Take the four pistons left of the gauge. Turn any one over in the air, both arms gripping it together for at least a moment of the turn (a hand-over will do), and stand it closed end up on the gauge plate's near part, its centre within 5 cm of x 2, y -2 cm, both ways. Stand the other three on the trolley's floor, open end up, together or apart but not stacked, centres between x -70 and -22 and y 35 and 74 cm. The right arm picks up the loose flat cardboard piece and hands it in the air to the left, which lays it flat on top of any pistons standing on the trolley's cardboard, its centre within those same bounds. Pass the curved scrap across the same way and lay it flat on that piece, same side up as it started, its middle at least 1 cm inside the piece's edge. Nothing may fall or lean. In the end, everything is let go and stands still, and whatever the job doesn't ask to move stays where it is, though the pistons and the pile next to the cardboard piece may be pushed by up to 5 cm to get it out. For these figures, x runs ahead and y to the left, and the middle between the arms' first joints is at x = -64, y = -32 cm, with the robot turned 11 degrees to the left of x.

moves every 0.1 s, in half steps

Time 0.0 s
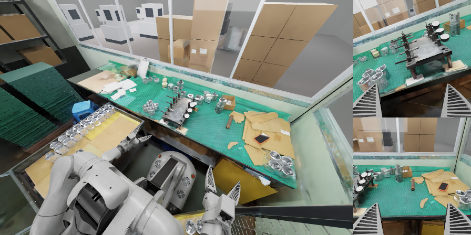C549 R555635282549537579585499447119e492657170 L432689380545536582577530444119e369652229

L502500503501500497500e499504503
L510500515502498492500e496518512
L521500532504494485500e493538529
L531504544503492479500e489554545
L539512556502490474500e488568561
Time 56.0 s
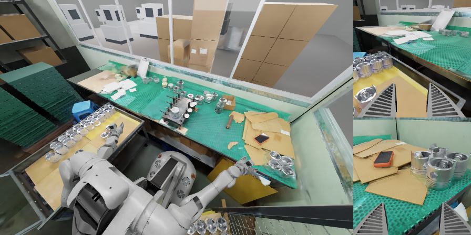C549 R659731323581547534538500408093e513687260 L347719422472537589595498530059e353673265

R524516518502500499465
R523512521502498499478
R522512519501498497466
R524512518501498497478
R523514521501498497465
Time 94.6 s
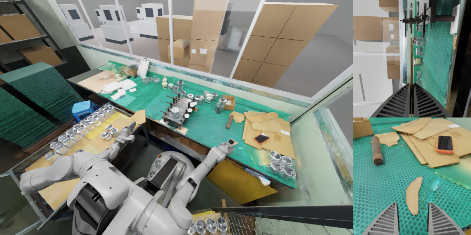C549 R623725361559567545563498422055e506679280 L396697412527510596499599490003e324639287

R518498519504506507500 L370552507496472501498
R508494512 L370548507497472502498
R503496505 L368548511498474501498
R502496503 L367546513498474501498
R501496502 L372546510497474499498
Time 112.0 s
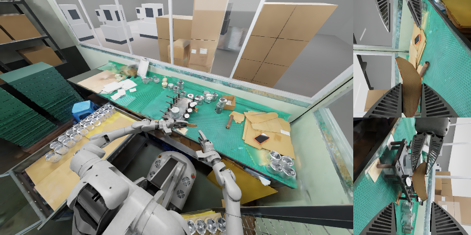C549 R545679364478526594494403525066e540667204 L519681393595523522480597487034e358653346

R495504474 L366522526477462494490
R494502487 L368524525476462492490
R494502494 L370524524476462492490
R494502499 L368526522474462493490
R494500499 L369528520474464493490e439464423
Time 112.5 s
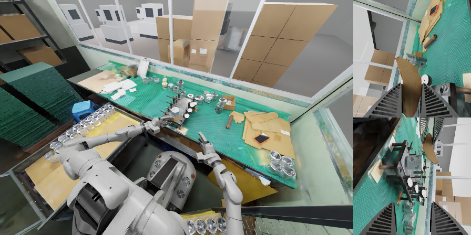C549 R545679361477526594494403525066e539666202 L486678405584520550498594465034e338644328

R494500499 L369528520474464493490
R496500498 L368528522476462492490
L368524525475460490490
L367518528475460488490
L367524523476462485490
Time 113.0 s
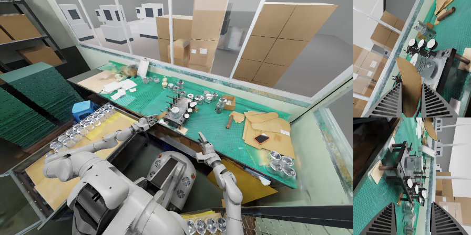C549 R545679361477526594494403525066e539666202 L454680412566524571521585451034e328644305

L367532521476462482490
L368540518480460480490
L367542516481460479490
L366546515480462477490
L367546513480462477490
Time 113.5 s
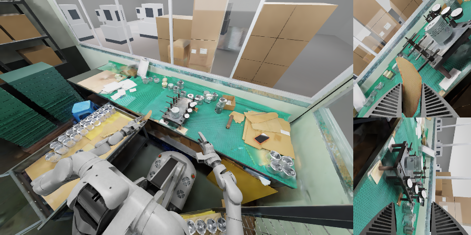C549 R545679361477526594495403525066e539666202 L421690417545529584552568449034e328648282

L367546513480460477490
L366546515481460479490e517512438
L366546515483460478490e519512449
L366546512483462478490
L366544512481462479490
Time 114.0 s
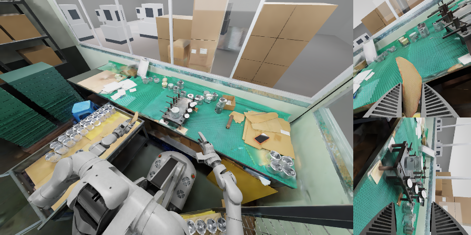C549 R545679361477526594495403525066e539666202 L388701420522537590579547462034e332652269

L368542515480462477490
L371544516482462476490
L373544515483462478490
L376542515483462478490
L374540516483462478490
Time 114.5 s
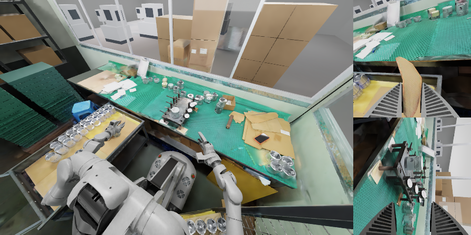C549 R545679361477526594495403525066e539666202 L356713422501550587595525485034e338660267

L378544516485462477490
L384548517486464478490
L395554515490468481490
L399556514492470484490
L404564511494472487490
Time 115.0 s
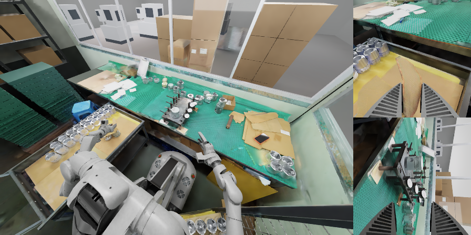C549 R545679361477526594495403525066e539666202 L327727424486561578599509511034e343669275

L410566509497474488490
L410566509497474488490
L407566511498474489490
L418562514499476491490
L428560511497480492490e499504542
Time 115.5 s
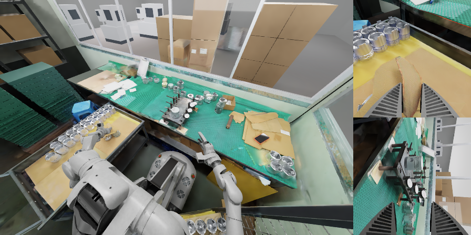C549 R545679361477526594495403525066e539666202 L306745425476566571595500532034e346673284

L448552508499486496490e498500533
L467546508501490497490
L486536507
L496526508
L500514507
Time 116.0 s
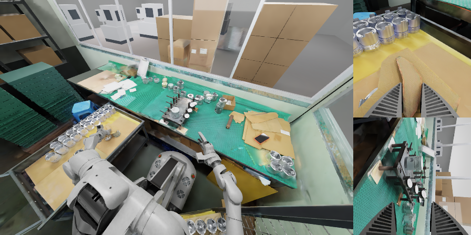C549 R545679361477526594495403525066e539666202 L300755425473567569593498538034e346674289

L499508506
L501500504
L501498504
L501498504
hold
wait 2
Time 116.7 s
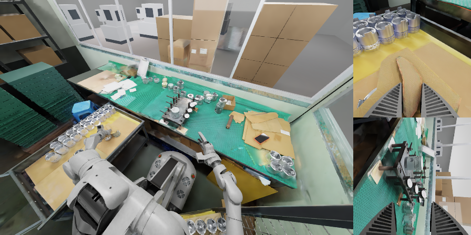C549 R545679361477526594495403525066e539666202 L300755426473566570593499537034e346674290

hold
hold
L500500500500500500526
L500500500500500500526
L500500500500500500519
hold
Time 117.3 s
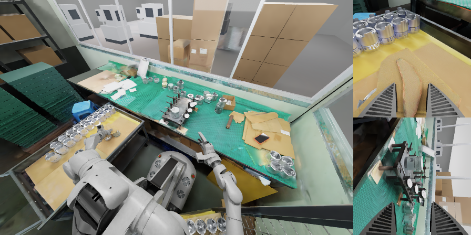C549 R545679361477526594495403525066e539666202 L300755426473566570593499537057e347674289

hold
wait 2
L505474489
L509446482
L520432468503500501500
L532432457
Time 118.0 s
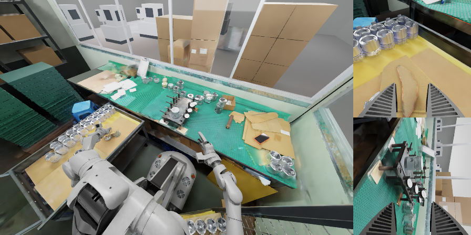C549 R545679361477526594495403525066e539666202 L304744423473565571593498537057e347674283

L545430444504502502500
L555426437507504503500
L561426429507504503500
L561426426507502503500
L553436436507502503500
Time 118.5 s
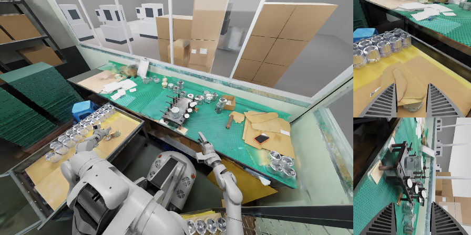C549 R545679361477526594495403525066e539666202 L318724409473559577594498534057e354674264

L546448446
L530464458501500502500
L522476471e507484467
L509490482e498486479
L503498493
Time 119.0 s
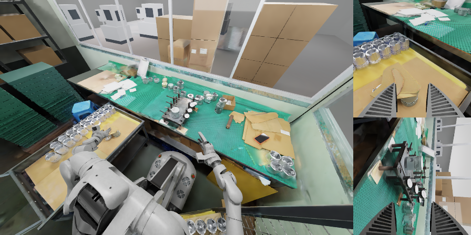C549 R545679361477526594495403525066e539666202 L324717402473557577594499534057e357672256

hold
hold
hold
hold
hold
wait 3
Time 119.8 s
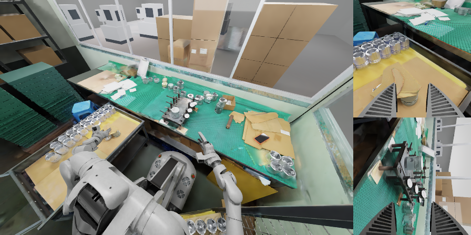C549 R545679361477526594495403525066e539666202 L324717402473557577594499534057e357672255

hold
hold
hold
hold
hold
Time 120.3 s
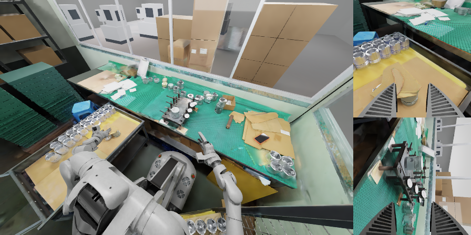C549 R545679361477526594495403525066e539666202 L324717402473557577594499534057e357672255

hold
hold
hold
hold
hold
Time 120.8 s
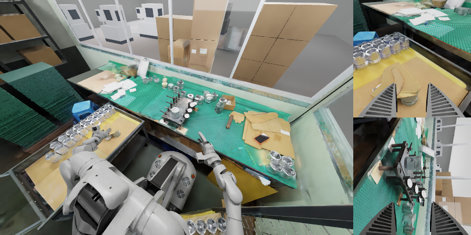C549 R545679361477526594495403525066e539666202 L324717402473557577594499534057e357672255

done
